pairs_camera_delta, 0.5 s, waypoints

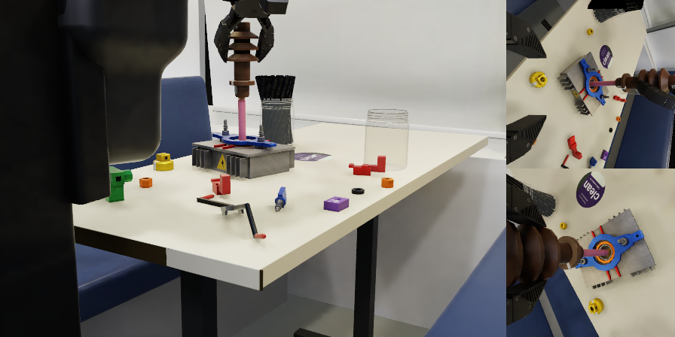R -28 -254 1383, -17 75 64, -94 7 -32, 76. L -309 -192 1361, 79 59 18, 7 21 -97, 84. Camera 297, 0 -98 -21

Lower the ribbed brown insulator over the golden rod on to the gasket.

R: position x=+0 y=+80 z=+15 rotation rx=-0.5 ry=-0.1 rz=+0.1 grip=-12 | L: position x=+0 y=+0 z=+0 rotation rx=+0.1 ry=+0.0 rz=+0.0 grip=+1
